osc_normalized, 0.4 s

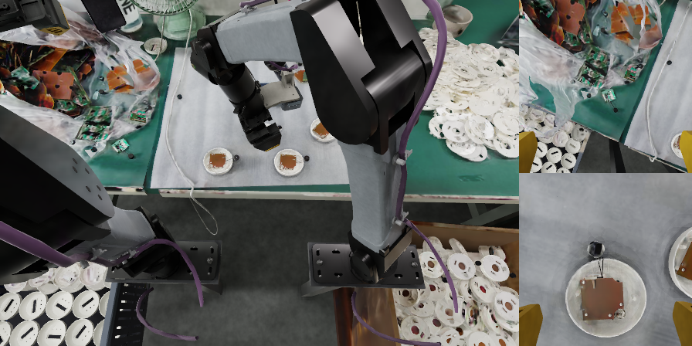R 290 4 259, 10 -33 -94, -94 -34 2, 83. L 237 343 523, 44 18 -88, 40 -92 1, 93. Camera -85 9 768, 45 1 -89, 2 -100 0

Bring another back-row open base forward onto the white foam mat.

[0.003, -0.006, -0.055, 0.000, 0.000, 0.000, -0.79, 0.000, 0.000, 0.000, 0.000, 0.000, 0.000, -1.00]
